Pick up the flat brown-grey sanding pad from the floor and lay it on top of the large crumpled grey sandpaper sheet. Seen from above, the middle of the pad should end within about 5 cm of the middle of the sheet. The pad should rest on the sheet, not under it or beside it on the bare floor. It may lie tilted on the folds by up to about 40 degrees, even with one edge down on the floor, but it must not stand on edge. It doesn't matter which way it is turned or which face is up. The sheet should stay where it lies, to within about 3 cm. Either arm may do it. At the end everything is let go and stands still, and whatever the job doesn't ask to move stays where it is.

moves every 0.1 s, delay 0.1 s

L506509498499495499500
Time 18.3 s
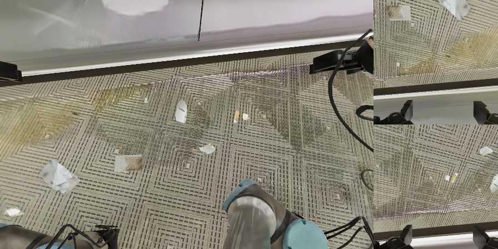C564 R589594337497589546400499495088 L407590324496586551400499494087

L512518495498490497500
L525536490495481494500
L535551486493473492500
L545568482491464489500
L552579479490458488500
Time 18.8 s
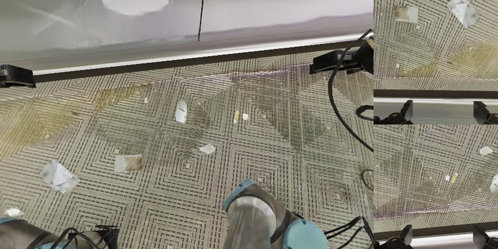C564 R589594337497589546400499495088 L413599321492589545403503477087

L556588477489454487500
L558593476489451487500
L557596475488450486500
L557598475488449486500
L555600475487449486500
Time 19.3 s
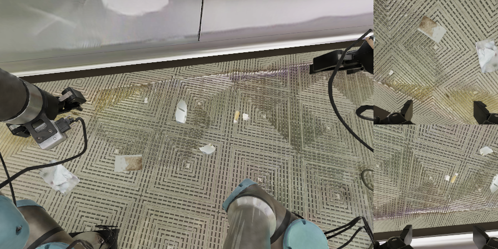C564 R589594337497589546400499495088 L430626315487595529427511433087

L554602476487449486500
L550604477487449486500
L547606479487449486500
L539600482488453487500
L532594485489457488500
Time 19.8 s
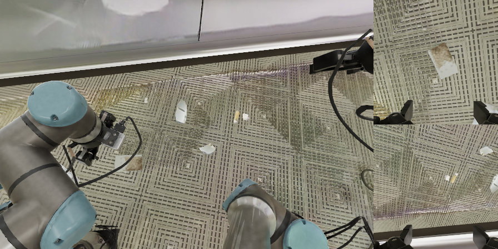C564 R589594337497589546400499495088 L446657308492599510473507404087

L522577489491465490500
L513562492493472492500
L506541495495481494500
L503525497497488496500
L501513498499493498500
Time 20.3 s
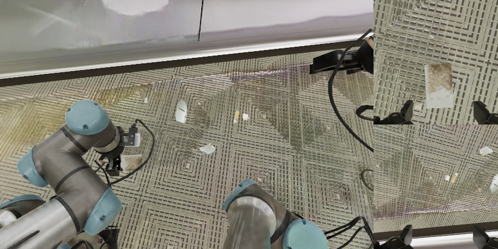C564 R589594337497589546400499495088 L451676306499600501503501400087

L500507499499496499500
L500503500
hold
hold
hold
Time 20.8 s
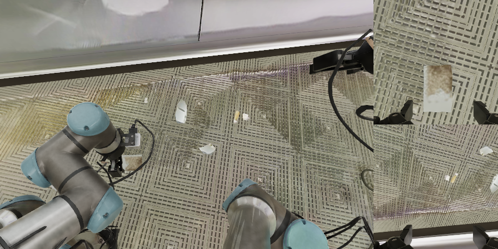C564 R589594337497589546400499495088 L452679305500600500507500400087

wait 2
L501509502
L503518503
L504532504
L503544503
L502546502
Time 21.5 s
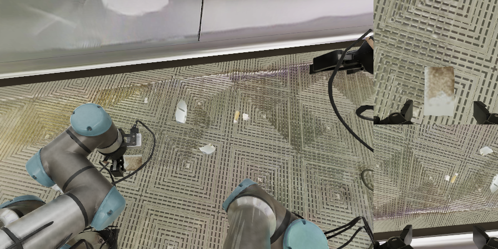C564 R589594337497589546400499495088 L452684307500600500508500400087

L501546501
L500539500
L500532499
L499524499
L499518499
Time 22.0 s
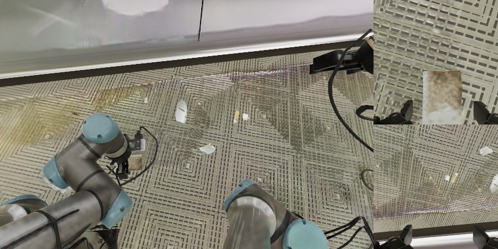C564 R589594337497589546400499495088 L453695307500600500508500400087

L499512499500501500460
L499507499500501500460
L499504498500501500460
L499502498
L499502498500501500460
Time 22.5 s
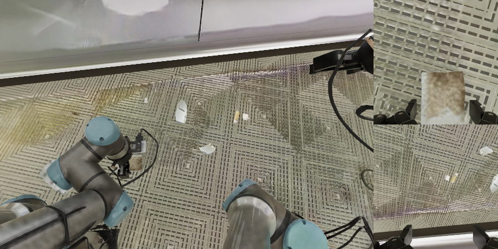C564 R589594337497589546400499495088 L453698307500600500507500400070

L499501499500501501460
L500501499500501501460
L500501499500500501460
L500492499500500501460
L500482499
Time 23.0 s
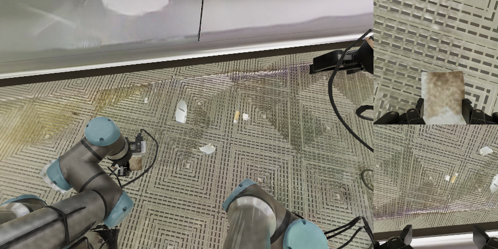C564 R589594337497589546400499495088 L453698307500600500507500400057

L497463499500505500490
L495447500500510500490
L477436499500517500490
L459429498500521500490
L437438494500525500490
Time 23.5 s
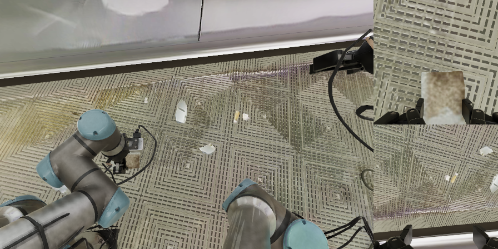C564 R589594337497589546400499495088 L450685307500600500498500400057

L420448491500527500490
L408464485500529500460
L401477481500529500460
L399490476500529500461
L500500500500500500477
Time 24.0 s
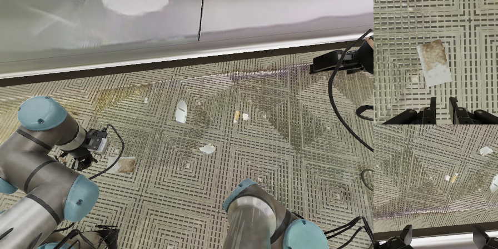C564 R589594337497589546400499495088 L424672304500600500470500405016

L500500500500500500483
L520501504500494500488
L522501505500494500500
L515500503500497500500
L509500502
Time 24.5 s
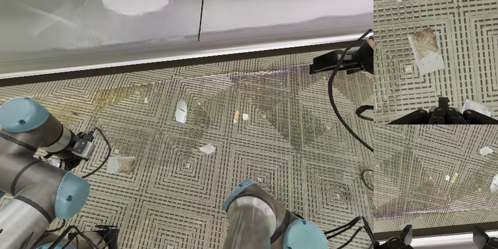C564 R589594337497589546400499495088 L423672304500600500470500405000

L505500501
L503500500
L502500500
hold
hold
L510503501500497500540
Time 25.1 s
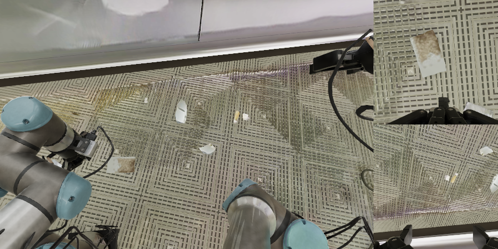C564 R589594337497589546400499495088 L424672304500600500470500405000

L519507501500494500540
L532512502500489500540
L541517502500486500540
L548520503500483500540
L552522503500481500540
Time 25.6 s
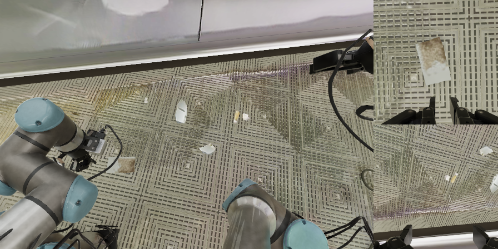C564 R589594337497589546400499495088 L432675305500600500480500402039

L551527503500480500540
L550531503500480500540
L541539502500483500540
L532546502500486500530
L521547501500491500515
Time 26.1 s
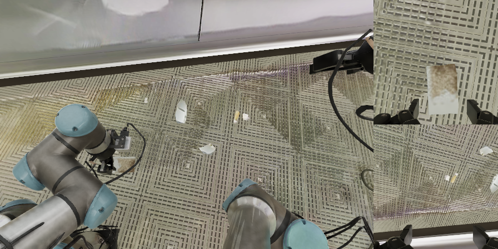C564 R589594337497589546400499495088 L445683306500600500498500400076

L512546500500495501507
L506539499500497501505
L503532499
L501524499
L500518499
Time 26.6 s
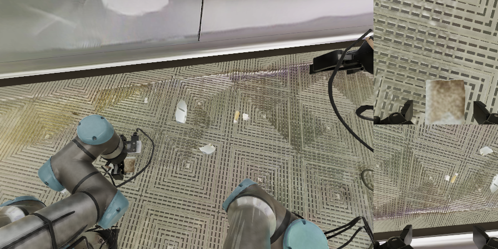C564 R589594337497589546400499495088 L450695307500600500504500400087

L499511499
L499507499
L499504499
L499502499
hold
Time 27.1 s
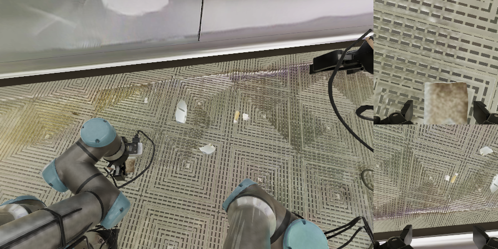C564 R589594337497589546400499495088 L450698307500600500504500400087

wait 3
L494501498500501500500
L490500496500503500500
L487500495
L485500495
L488500496500501500460
L492500498500500500460
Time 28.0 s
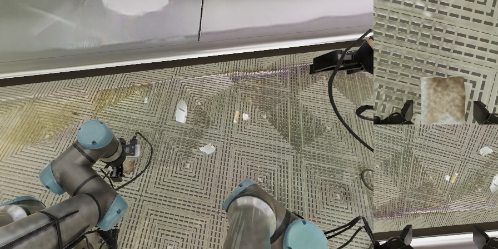C564 R589594337497589546400499495088 L447699305500600500502500400087

L495500499500500500460
L497500500
L498500500500500500460
L498500500500500500460
L498500500500499500460
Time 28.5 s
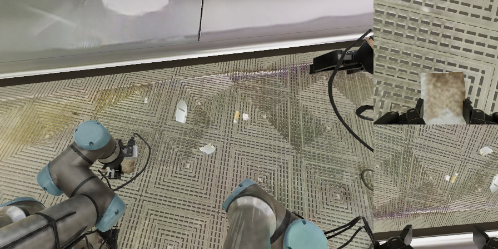C564 R589594337497589546400499495088 L446699305500600500501500400057

L499500500500499500460
L499500500500499500460
hold
L499491501
L499482501
